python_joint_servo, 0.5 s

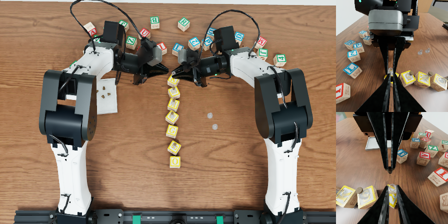R joints 14 136 92 -21 -64 -64, 442 6 56, -3 91 -41, 100 4 1, 14. L joints -8 131 89 -30 65 68, 438 42 86, 2 -91 -40, -100 -3 3, 7. Camera 20 42 877, 34 -1 -94, 0 -100 2
right.servo_j([0.242, 2.368, 1.602, -0.374, -1.118, -1.124])
right.gripper.move(0.014)
left.servo_j([-0.146, 2.284, 1.561, -0.532, 1.140, 1.192])
left.gripper.move(0.007)

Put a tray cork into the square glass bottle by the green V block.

right.servo_j([0.246, 2.379, 1.578, -0.346, -1.101, -1.101])
right.gripper.move(0.010)
left.servo_j([-0.152, 2.292, 1.549, -0.493, 1.132, 1.172])
left.gripper.move(0.005)
